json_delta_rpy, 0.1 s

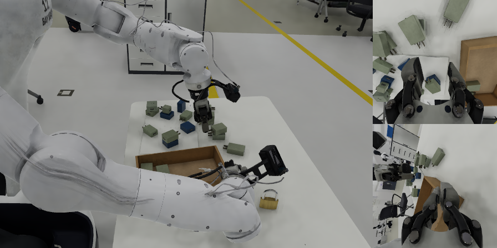R 543 -86 73, 28 88 -39, 38 -47 -79, 0. L 494 119 85, 18 1 -98, -1 -100 -1, 55. Camera 344 -656 612, 10 83 -55, 99 -12 0

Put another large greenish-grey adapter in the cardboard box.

{"left": {"position": {"x": 12.3, "y": 10.3, "z": 0.0}, "rotation": {"roll": 0.2, "pitch": 0.3, "yaw": 6.0}}}
